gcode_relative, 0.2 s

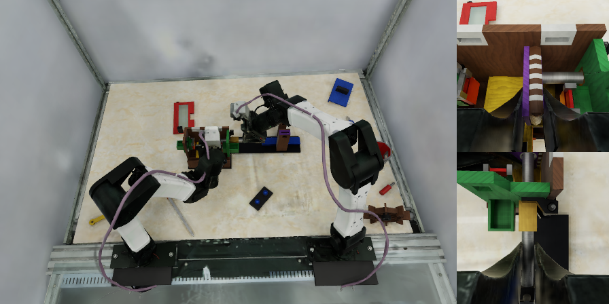R 360 -25 112, 5 77 -64, 100 -4 2, 13. L 346 85 98, 97 -2 -24, -2 -100 0, 16. Camera -194 7 963, 51 2 -86, -2 -100 -4

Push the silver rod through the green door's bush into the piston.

T1 G91 G1 X0.1 Y2.2 Z0.0 A0.1 B0.4 C0.4 S0.0
T2 G91 G1 X0.2 Y-0.4 Z0.0 A0.0 B0.0 C0.0 S0.0
